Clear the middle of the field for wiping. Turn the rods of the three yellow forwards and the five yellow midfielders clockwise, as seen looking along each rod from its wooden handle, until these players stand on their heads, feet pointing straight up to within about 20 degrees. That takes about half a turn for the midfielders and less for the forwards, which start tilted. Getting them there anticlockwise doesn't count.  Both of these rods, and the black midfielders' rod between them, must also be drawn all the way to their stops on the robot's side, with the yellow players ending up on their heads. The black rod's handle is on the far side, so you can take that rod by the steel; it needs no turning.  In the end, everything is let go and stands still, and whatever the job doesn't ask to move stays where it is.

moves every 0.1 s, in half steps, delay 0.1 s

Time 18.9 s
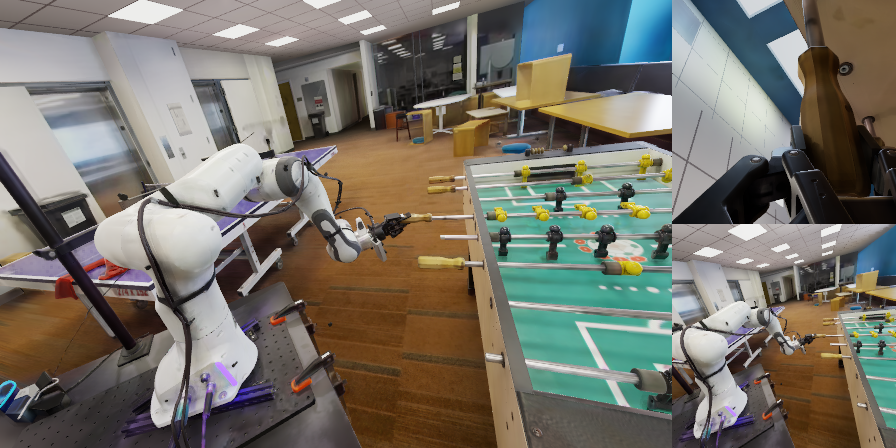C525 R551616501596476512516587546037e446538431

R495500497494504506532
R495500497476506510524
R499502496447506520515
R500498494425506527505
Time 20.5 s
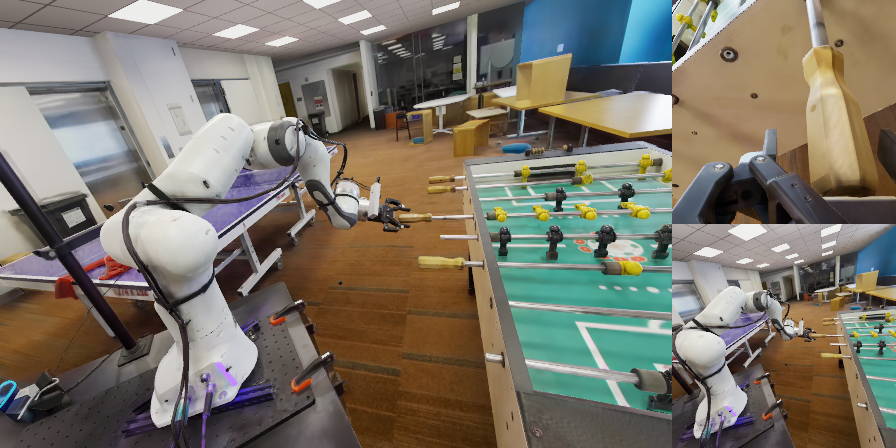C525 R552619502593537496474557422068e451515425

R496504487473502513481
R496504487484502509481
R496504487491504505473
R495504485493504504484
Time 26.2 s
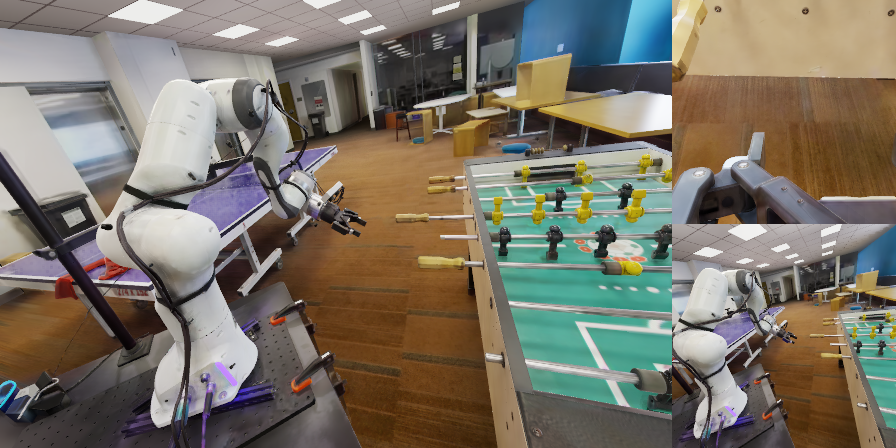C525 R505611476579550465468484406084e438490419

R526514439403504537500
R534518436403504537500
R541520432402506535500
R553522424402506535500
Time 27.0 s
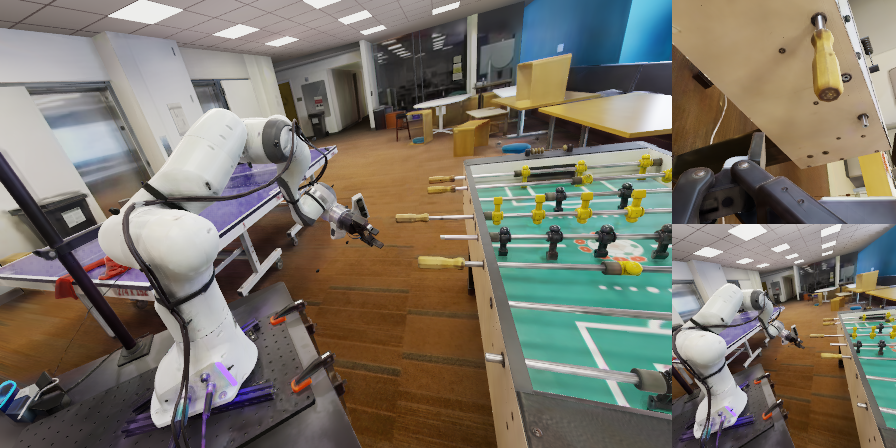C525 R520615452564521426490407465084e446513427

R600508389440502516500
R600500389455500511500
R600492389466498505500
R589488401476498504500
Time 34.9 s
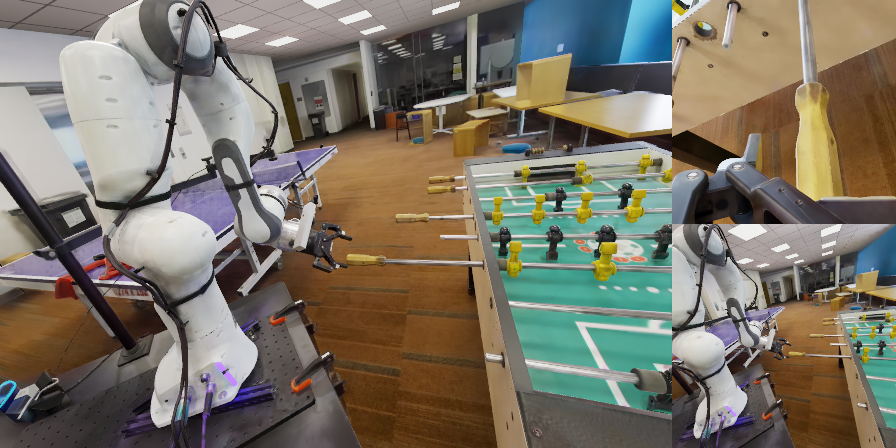C525 R492601432585552506472555421088e425461383

R523416511494496508500
R520450515
R516474516
R518488517
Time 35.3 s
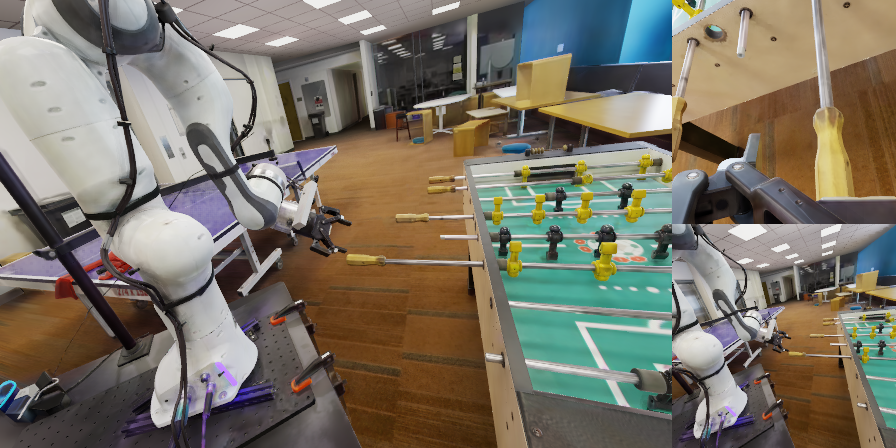C525 R492592431583555508473552419088e418456369

R521490520
R523490524
R523490524
R518494522
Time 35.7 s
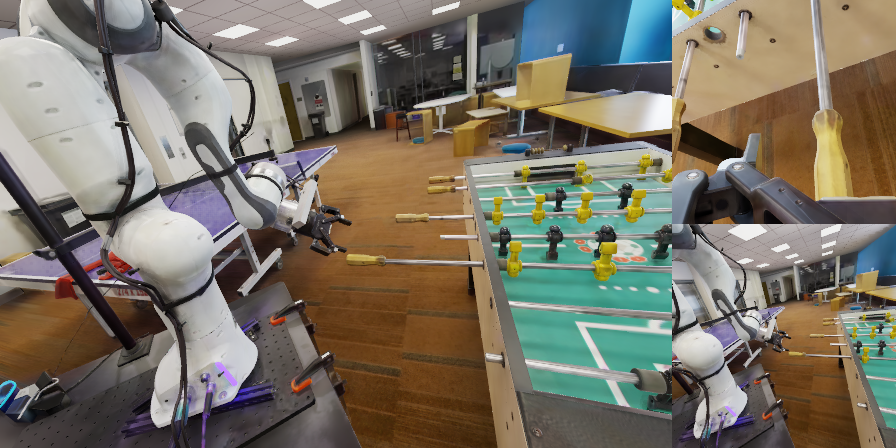C525 R494591432583555507473552419088e417456369

R511502513
R504506507
R499508503
R498506501
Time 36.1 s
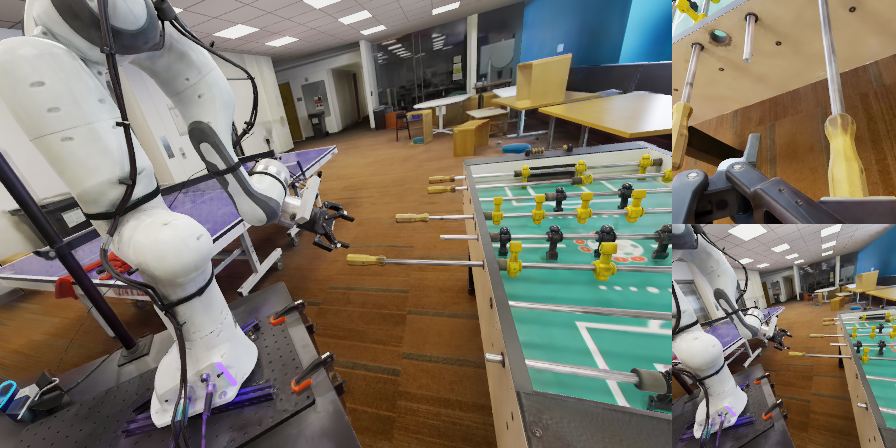C525 R495590433583555506472552419088e418456369

R498502501
hold
hold
hold
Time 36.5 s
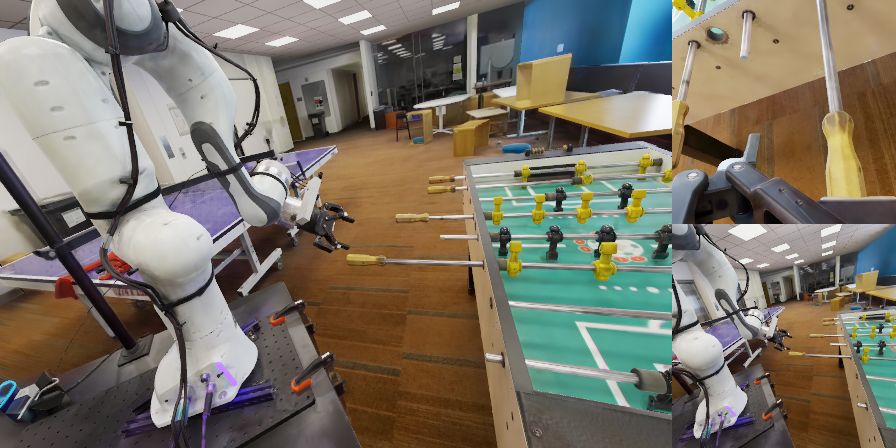C525 R495591434583555506472551419088e419456370

hold
hold
hold
hold
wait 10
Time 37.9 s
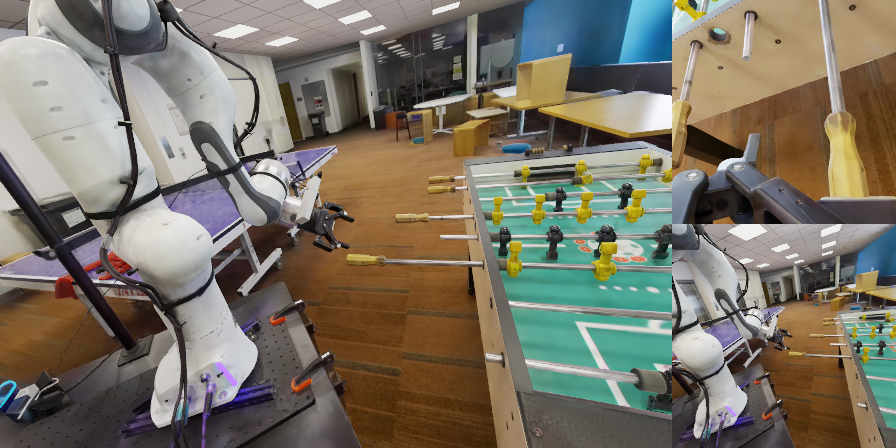C525 R495590434583555506472552419088e418456370

done
